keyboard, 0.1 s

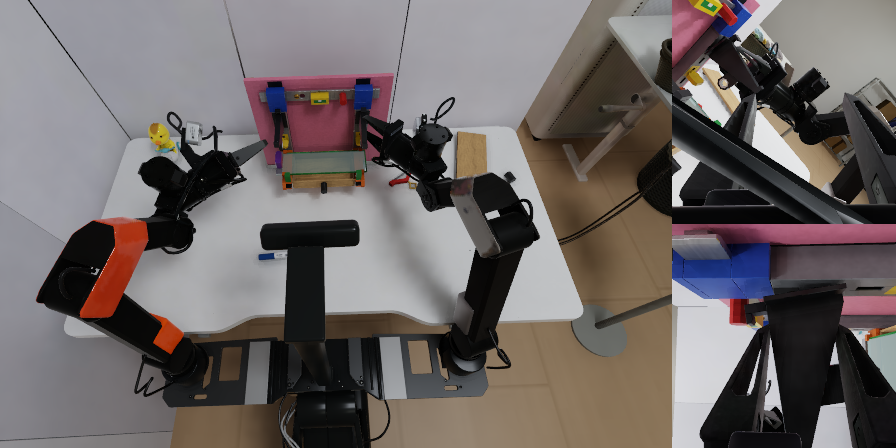R 63 598 602, -71 -2 70, -3 100 -1, 40. L -153 516 472, 84 -20 51, 20 -75 -62, 55. Camera 806, -1 87 49, 100 1 0

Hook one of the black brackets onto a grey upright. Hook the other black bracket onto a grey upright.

R> a1 r2 k1 l2 x13
